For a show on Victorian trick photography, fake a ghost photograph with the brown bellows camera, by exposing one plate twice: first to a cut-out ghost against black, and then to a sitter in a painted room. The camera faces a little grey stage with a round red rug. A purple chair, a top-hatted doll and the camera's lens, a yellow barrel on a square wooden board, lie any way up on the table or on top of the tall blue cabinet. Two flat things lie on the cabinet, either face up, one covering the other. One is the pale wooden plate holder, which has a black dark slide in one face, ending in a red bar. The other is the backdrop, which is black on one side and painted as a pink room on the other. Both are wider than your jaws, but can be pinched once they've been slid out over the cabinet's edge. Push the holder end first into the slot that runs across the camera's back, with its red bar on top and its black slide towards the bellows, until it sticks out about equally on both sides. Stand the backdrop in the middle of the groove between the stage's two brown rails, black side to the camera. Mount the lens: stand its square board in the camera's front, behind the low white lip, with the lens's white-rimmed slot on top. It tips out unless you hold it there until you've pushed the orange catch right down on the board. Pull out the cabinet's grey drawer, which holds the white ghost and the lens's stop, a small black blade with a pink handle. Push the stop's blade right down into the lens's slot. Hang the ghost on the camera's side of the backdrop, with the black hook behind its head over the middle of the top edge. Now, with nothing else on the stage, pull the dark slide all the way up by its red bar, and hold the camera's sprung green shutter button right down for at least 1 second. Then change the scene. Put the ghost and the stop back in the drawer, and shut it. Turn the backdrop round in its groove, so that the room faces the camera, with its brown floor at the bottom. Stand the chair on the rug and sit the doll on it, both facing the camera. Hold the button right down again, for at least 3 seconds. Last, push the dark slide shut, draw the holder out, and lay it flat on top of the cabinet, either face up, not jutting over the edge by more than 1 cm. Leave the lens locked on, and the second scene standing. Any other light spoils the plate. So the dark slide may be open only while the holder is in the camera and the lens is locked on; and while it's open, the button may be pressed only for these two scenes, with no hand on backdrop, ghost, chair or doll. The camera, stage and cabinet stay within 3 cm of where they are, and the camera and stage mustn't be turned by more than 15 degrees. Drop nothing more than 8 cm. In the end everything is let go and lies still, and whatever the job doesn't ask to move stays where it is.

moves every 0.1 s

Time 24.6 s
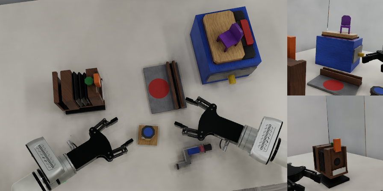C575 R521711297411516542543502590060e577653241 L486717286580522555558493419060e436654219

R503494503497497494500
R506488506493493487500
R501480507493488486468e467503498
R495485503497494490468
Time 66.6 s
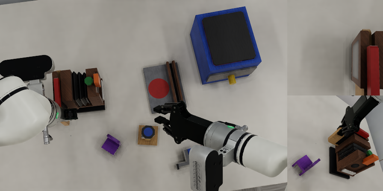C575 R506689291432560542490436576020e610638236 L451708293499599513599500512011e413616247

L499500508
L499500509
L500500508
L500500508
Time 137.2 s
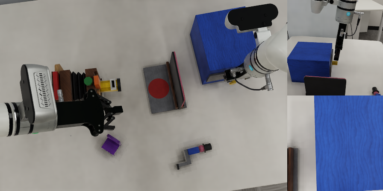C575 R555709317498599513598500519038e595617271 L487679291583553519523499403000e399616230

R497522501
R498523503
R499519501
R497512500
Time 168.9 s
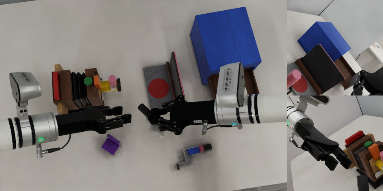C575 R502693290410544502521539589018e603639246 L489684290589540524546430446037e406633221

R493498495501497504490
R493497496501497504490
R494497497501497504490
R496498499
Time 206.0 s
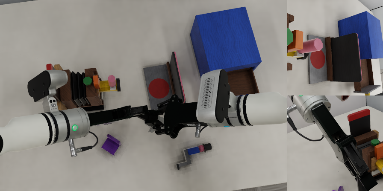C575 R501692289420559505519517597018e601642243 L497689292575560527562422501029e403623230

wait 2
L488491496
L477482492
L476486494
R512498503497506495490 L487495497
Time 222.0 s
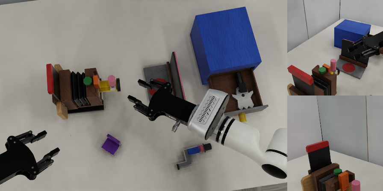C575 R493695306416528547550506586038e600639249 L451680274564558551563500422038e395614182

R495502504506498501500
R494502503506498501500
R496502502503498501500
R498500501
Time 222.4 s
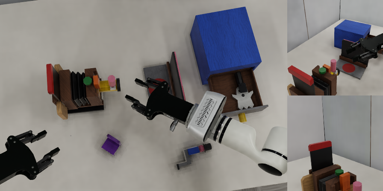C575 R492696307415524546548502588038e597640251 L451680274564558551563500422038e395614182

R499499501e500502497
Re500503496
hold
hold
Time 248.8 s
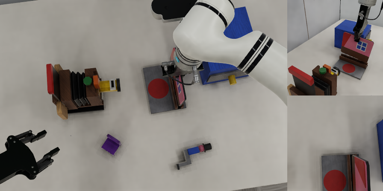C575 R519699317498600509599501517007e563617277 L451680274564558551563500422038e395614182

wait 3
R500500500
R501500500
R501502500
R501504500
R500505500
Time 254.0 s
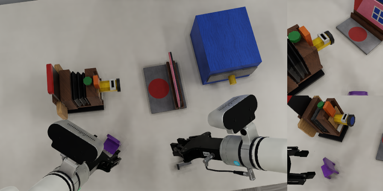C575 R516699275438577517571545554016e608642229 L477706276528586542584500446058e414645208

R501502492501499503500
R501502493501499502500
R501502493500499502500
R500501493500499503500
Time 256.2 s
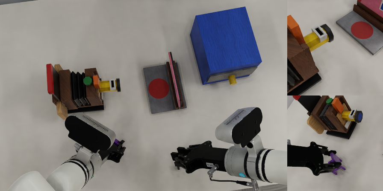C575 R516700271434573517567548557016e611641221 L481719281527587542584500446036e420648210

L501499501500500500486
L501499501500500500485
L500499501501500500485
L500491501
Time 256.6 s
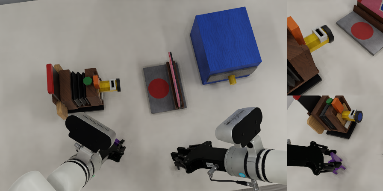C575 R516700271434573517567548557016e611641221 L481718282527586542584500446036e420648211

L500484500
L499480501
L498480501
L499488501
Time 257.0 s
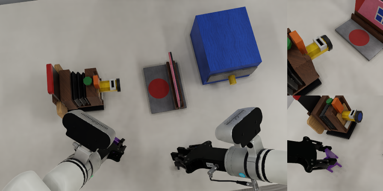C575 R516700271434573517567548557016e611641221 L481711282527586543584500446036e419648212

L498496501
hold
hold
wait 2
L510500512500507500490
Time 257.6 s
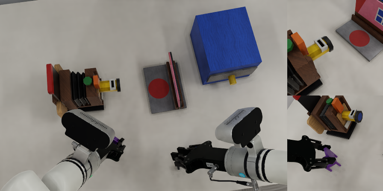C575 R516700270434573517567548557016e611641221 L481711282528587542583500445036e419647214

L520500523501514501490
L516497520502511500490
L517498518501511500490
L520501523501514501490
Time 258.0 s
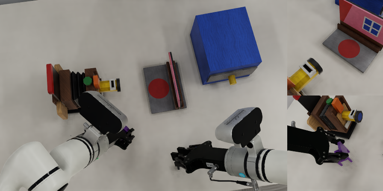C575 R516700271434573517567548557016e611641221 L488711290534586537572501431036e419644225

L517497520502510500490
L518497519501511500490
L521500522501515501490
L517496520502510500490
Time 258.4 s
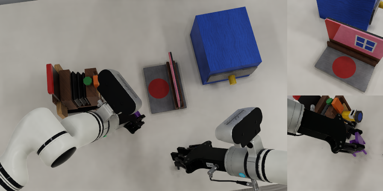C575 R516700271434573517567548557016e611641221 L495711298539586532559504419036e423639237

L519497518501510500490
L523500522500515501490
L520497519501510499490
L520496516501509499490
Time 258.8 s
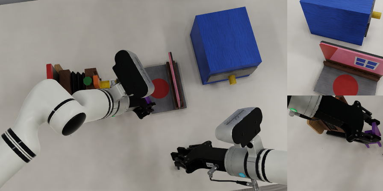C575 R516700270434573517567548557016e611641221 L501711306543586526545505411036e429634246

L517500516500512501490
L520497518501511500490
L515498509500506499490
L512499506500504499490
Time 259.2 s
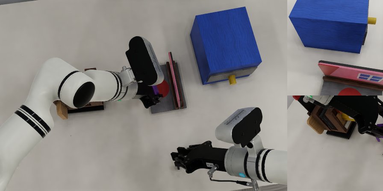C575 R516700270434573517567548557016e611641221 L507711311546586522533506406036e437630252

L510500508500505500490
L511499508500505500490
L510499505500505500490
L508500504500504500490
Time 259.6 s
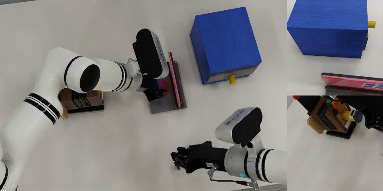C575 R516700270434573517567548557016e611641221 L509711315547586519526507404036e443628255

L507500504500503500490
L507500503500503500490
L507500503500503500490
L506500503500503500490
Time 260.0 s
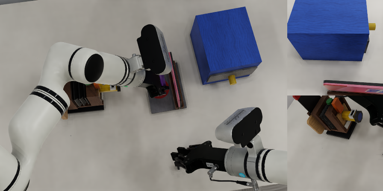C575 R516700270434573517567548557016e611641221 L511711317547587517522507403036e447627257

L505500501
L503500499
hold
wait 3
L501500499500500499490
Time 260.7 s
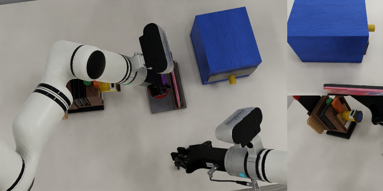C575 R516700270434573517567548557016e611641221 L512710317547586517521507403036e449626257

L501506499
L500512499
L500515499
L502514499
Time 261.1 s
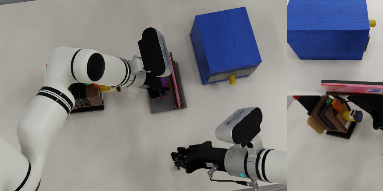C575 R516700270434573517567548557016e611641221 L512715317548586517521507403036e451627256

L502509500
L502504500
L501501501500500499525
L501500500500500500525
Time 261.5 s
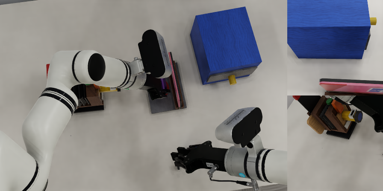C575 R516700270434573517567548557016e611641221 L512717317548586517522507403047e453628256

L501500500500500500520
L500500500500500500505
hold
hold
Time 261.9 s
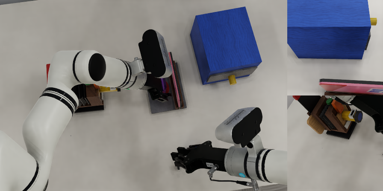C575 R516700270434573517567548557016e611641222 L512717317548586517522507403059e452628256

hold
R515500502503495494500 L495492498
R531500504506489488500 L490483497
R524500505504492491500 L488489499
R524500504504492491500 L486489500
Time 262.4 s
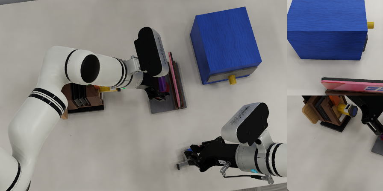C575 R525700271441579514565537566016e615636226 L510712315549586517522506403059e446628256

R531500504506489489500 L487484497
R523500505505493492500e507490506 L489488500
R518500503503494493500e504494504 L495496486502500500500
R519500502503492492500 L503497470502501498500
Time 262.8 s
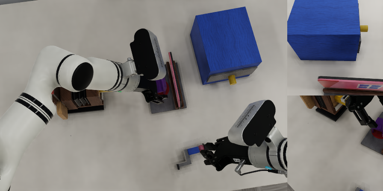C575 R534700273449585513561525575016e618632230 L510707311550585518522507403059e438629254

R524499504505492491500 L503498464502501498500e468510482
R516499503503495494500 L498500480e479504489
R516500503503495494500 L502503480502500499500
R520500504504493493500 L507506474502499498500
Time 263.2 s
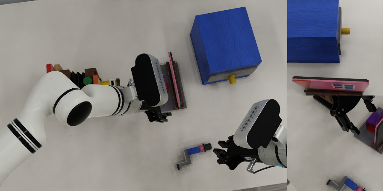C575 R541701274456589513556516582016e620628232 L512707300552583520522509403059e430633248

R525500504505491491500 L511509465502500498500
R517499503503494494500 L507505478
R516499503503495494500 L509506478501501499478
R520499503504493492500e503495500 L512508474502500498478
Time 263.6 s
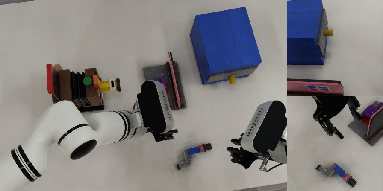C575 R549701275464592514549506587016e622624233 L516709290553582522522511403047e428638242

R523500504505492491500e503494499 L515510467501501498485
R516500503503495494500 L510507477
R508500501501498497500 L508505482501500499500
R502499500 L507505482
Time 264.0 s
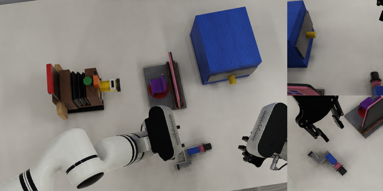C575 R554701276470594515544500590016e623622234 L520712281555580523522512403038e428643235

L508505482501500498500
L506504486
L504503489
L504502491
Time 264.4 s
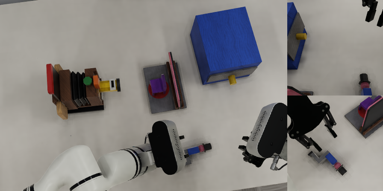C575 R554700276470594515543500590016e623622234 L522713276556579524523513403038e428646231

L503502492
L503502492e498499500
L503502493501500499500e497498501
L502501495
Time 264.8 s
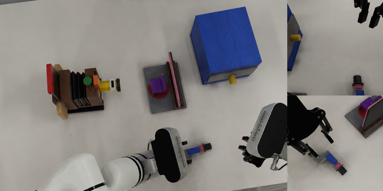C575 R554700276470594515543500590016e623622234 L524714273557578524523513404038e428646230

L500502496
L500502497
L501501498
hold
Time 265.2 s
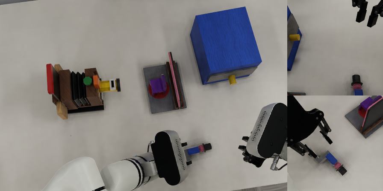C575 R554700276470594515543500590016e623622234 L524714272557578525523514404038e429646230

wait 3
L508512503
L517524506
L516519505500499500500
L516513504
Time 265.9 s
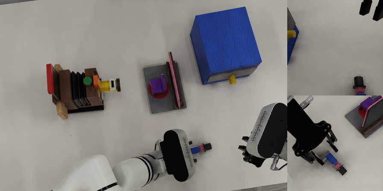C575 R554700276470594515543500590016e623622234 L528722274556579525524514404038e434648231

L515515505e514499510
L510511503e508496512
L506504503
L504504502
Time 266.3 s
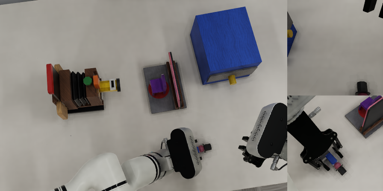C575 R554700276470594515543500590016e623622234 L531726275556579525524514404038e437648233

L503504501500500500462
L502501500500500500462
L500500500500500500475
L500500500500500500486
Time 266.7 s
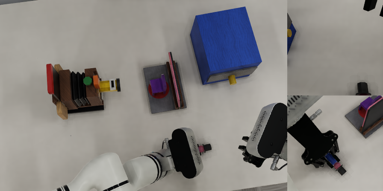C575 R554700276470594515543500590016e623622234 L532726275556579525524514404016e438648233

L500500500500500500486
L500500500500500500486
L500492500
L500484500
L499479503e492490513
L498480503e492488515
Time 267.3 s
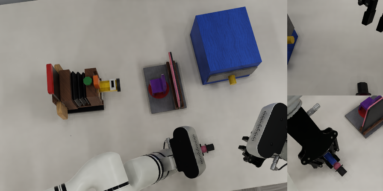C575 R554700276470594515543500590016e623622234 L533720275557578525525513404016e437646235

L497489503
L498497502
L498500502
hold
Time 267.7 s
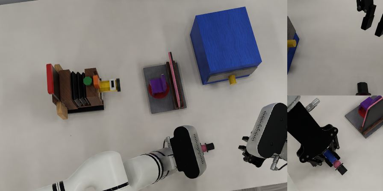C575 R554700276470594515543500590016e623622234 L532718275556579525524513404016e434644237

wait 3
R491498503498501506500 L488491506499500494490
R482495506495501511500 L477483510498499488490
R484495506495502510500 L472487512497497490490
R483494507495502511500 L472487511497498489490
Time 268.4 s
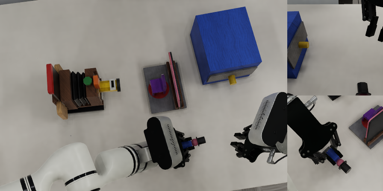C575 R549698278458590510544510589016e622622235 L526712277567570523525507404016e424637239

R480494507495502512500 L473482511497499487490
R482494507496503511500 L471485517497496490490
R481494506495502511521 L471481522498495489490
R479494507494502512521 L471477521498497486490e490468512
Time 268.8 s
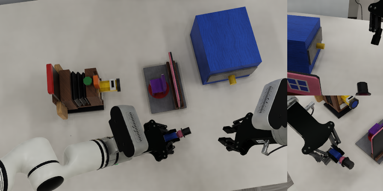C575 R541696281445583505544523587029e621625236 L516707284575561527534499406016e417622247

R481494506495502511514 L476478509500504486490e487485498
R481494505495502511500e490515501 L471478499497507484490e484493491
R479494507494502512500 L465480496496506484490
R480495505495502511500 L468489499498504490490
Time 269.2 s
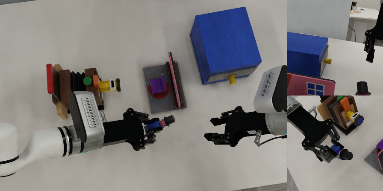C575 R534694283433574501541536584037e617630237 L506698287587545522530490405016e412619245

R480494505495502511500 L476485506498500489490
R479493506494502512500 L475481508497499486490
R481494506495502511500 L478485507497499488490e499518486
R479493506495502513500 L492494501499500495490e498515488
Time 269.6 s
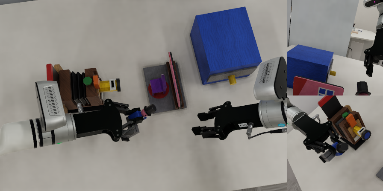C575 R527691286422563499537548580037e612634239 L497691291592532522529483406016e411623242

R475492508493502515500 L500501496
R473491508493502515500 L501501497
R476491507494502513500
R481494505495501511500 Le499507493
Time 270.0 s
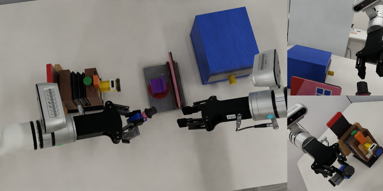C575 R518688289412547496529560574037e606639242 L497691290592531522528483406016e411624240

R488497502497501506500 Le499509491
R490497501497501505500 L499503498
R491497503498501506500
R491497503498501505500
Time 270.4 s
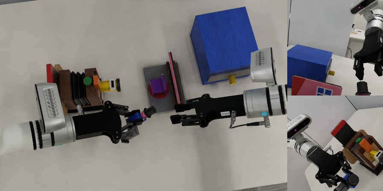C575 R514687290408540496525565572037e602641244 L497691290592531522528483406016e410626238

R491497502498500504500
R493498502498500504500 Le500508492
R493498502498500504500 Le500509492
R493498501498501504500 L499503498
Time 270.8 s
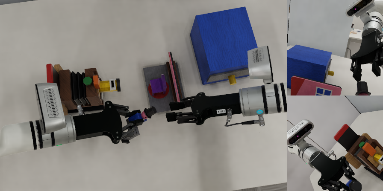C575 R512686291406535496522568570037e600642245 L497691289592531522528483406016e410627237

R493498501499501504500
R496499500
hold
hold
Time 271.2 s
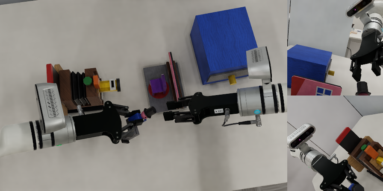C575 R511685292405532496520569569037e598643246 L497692290592531522528483406016e410627236

hold
hold
hold
R492503500500499499500
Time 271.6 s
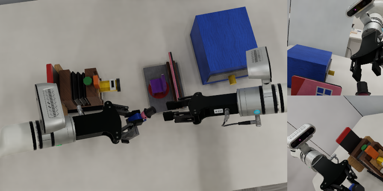C575 R510685292405532496520569569037e598643246 L497692290592531522528483406016e410628236

R486504500
R485505499
R489504499499499499500
R491504499
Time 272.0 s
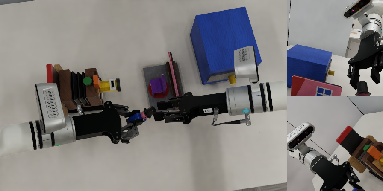C575 R505686292406533495520569569037e596643247 L497692290592531522528483406016e410628236

R492504499
R493505498
R494504498
R494504499
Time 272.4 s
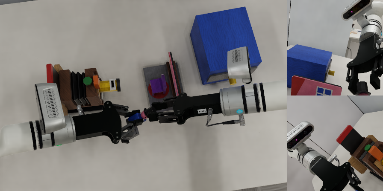C575 R502687292406533495520569569037e594644248 L497692290592531522528483406016e410628236

R494504499
R495503499
R498502499500500499463
R499502499500500499463
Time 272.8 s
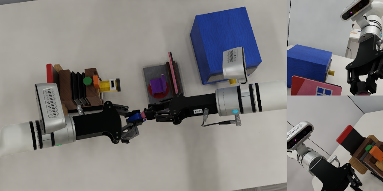C575 R501688292406533495520569569020e593644248 L497691290592531522528483406016e410628236

R500502499500499500476
R501502499500499500486
R501502498500500500486
R501501498500500499486
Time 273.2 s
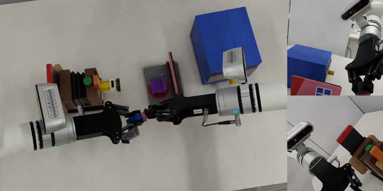C575 R501688291406533495520569569016e593644248 L497692289592531522528483406016e410628236

hold
hold
hold
hold
L500500501500500500515
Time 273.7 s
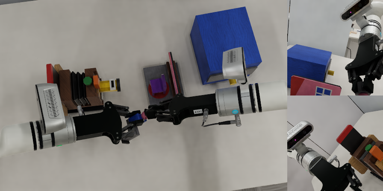C575 R501688291406533495520569569016e593644248 L497692289592531522528483406016e410628236

L500500501500500500515
L500500501500500500513
R499498502
R499498502
